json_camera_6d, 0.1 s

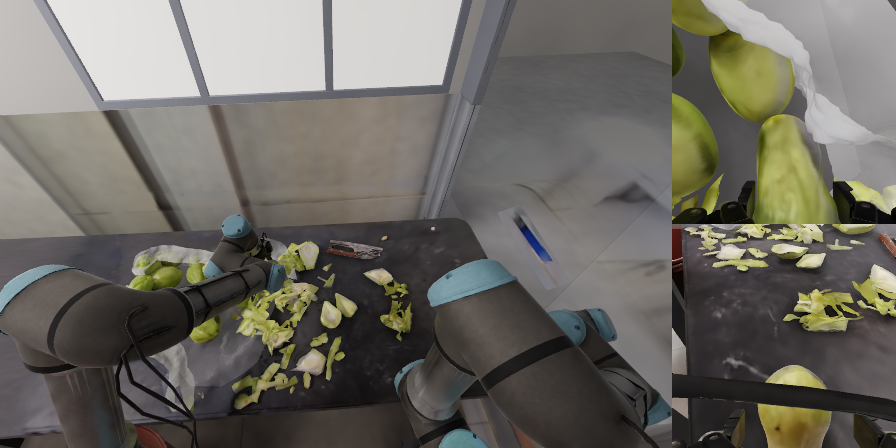R 417 356 874, -61 41 68, 29 -68 67, 87. L -265 166 1106, 9 52 85, 30 -83 47, 66. Camera 974, -1 -70 -71
{"right": {"position": [0.417, 0.356, 0.874], "rotation": [-0.739, -0.603, -0.300, 0.285, -0.684, 0.671], "gripper": 0.087}, "left": {"position": [-0.265, 0.166, 1.106], "rotation": [-0.950, -0.215, 0.227, 0.300, -0.829, 0.473], "gripper": 0.066}}

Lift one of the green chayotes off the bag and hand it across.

{"right": {"position": [0.417, 0.349, 0.867], "rotation": [-0.740, -0.602, -0.299, 0.285, -0.685, 0.671], "gripper": 0.088}, "left": {"position": [-0.265, 0.161, 1.096], "rotation": [-0.950, -0.216, 0.226, 0.301, -0.831, 0.468], "gripper": 0.026}}
